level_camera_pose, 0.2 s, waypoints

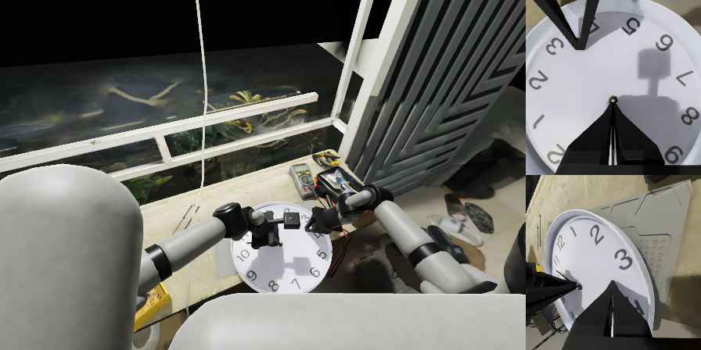R 157 653 394, -54 83 15, 84 52 19, 0. L 54 651 344, 48 88 0, -1 1 -100, 4. Base. Camera 684, 2 72 69, 100 -2 0
R539663348446583515584552519000 L514663336548588500499501400004 B500500500

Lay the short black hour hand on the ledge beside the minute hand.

R540664348447583516585550518000 L513661336548588500499501400000
